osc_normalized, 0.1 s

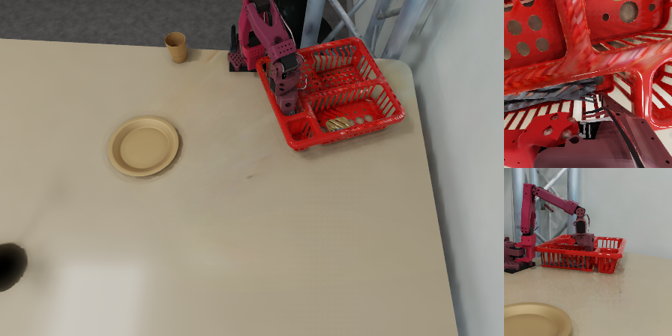R 175 89 30, 6 2 -100, 99 10 6, 112. Camera 694 11 740, -45 0 -89, 0 100 0

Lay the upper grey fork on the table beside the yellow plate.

[-0.014, -0.008, 0.002, 0.000, 0.000, 0.010, -0.94]
